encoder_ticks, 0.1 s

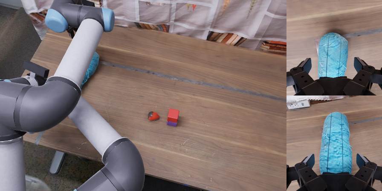R joints -125 -31 45 -125 -129 59, 538 479 155, 68 -14 -72, -20 -98 0, 85. L joints -176 -51 61 -100 -90 13, 744 435 183, 0 0 -100, -15 -99 0, 85. Camera 25 -17 1132, 47 12 -87, 24 -97 0
627,1690,2564,627,575,2721,85,49,1471,2743,906,1026,2192,85

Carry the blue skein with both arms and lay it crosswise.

627,1696,2569,617,574,2721,85,48,1474,2756,890,1026,2196,85
